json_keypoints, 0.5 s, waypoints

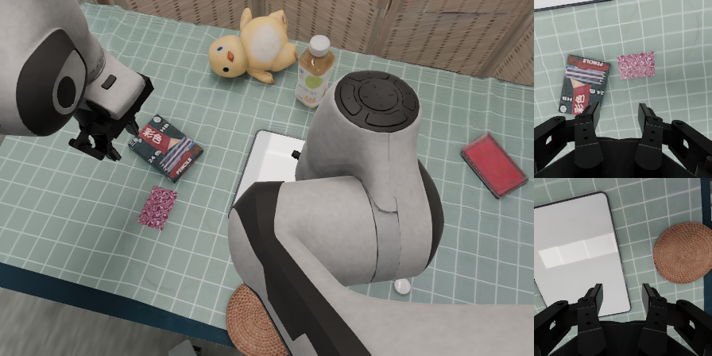R 409 0 180, 1 8 -100, -98 19 0, 45. L 445 335 179, -1 -3 -100, -99 17 1, 45. Camera 192 3 785, 39 12 -91, 29 -96 0
{"right": {"points": [407.2, -9.0, 299.5, 440.8, -5.7, 179.8, 377.1, 6.5, 179.9]}, "left": {"points": [446.4, 338.4, 298.5, 413.0, 340.7, 178.9, 476.8, 329.7, 178.3]}}

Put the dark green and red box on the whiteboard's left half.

{"right": {"points": [463.5, 152.1, 210.7, 498.8, 158.1, 91.7, 436.7, 177.3, 91.9]}, "left": {"points": [526.3, 396.1, 211.9, 493.1, 400.1, 92.2, 555.4, 381.6, 91.9]}}
